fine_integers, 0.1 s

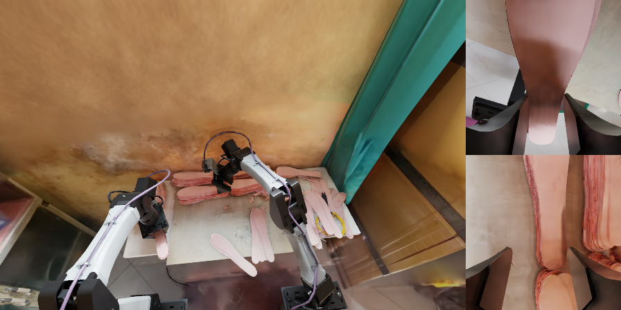R 441 34 98, 0 70 -71, 100 0 0, 67. L 242 267 117, 17 10 -98, 40 -92 -2, 38. Camera -52 -11 834, 68 -4 -74, -9 -100 -3
44067,3353,9798,-17657,-17593,-7233,6651,24213,26650,11693,-30030,-6192,-2893,3787

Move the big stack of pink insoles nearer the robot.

45654,4119,9432,-17956,-17759,-7691,6640,24411,26841,12686,-30035,-6361,-3402,0
